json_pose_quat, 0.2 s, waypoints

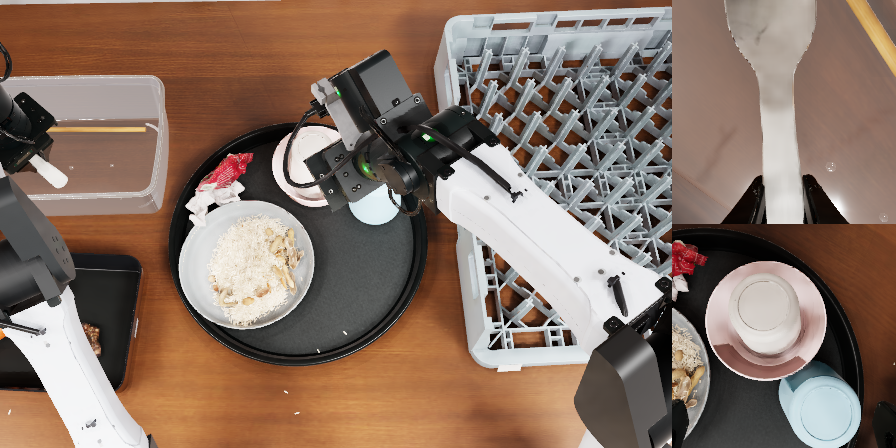R 393 15 164, 43 27 -86, 55 -83 1, 89. L 451 458 53, 1 3 -100, 75 -66 -1, 18. Camera 24 43 888, 36 -1 -93, -2 -100 0
{"right": {"position": [0.393, 0.015, 0.164], "rotation": [0.069, -0.924, -0.279, -0.252], "gripper": 0.089}, "left": {"position": [0.451, 0.458, 0.053], "rotation": [0.010, -0.911, -0.413, -0.009], "gripper": 0.018}}

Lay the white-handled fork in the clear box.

{"right": {"position": [0.400, 0.034, 0.151], "rotation": [0.074, -0.923, -0.295, -0.238]}, "left": {"position": [0.450, 0.454, 0.029], "rotation": [0.002, -0.911, -0.412, 0.006], "gripper": 0.012}}
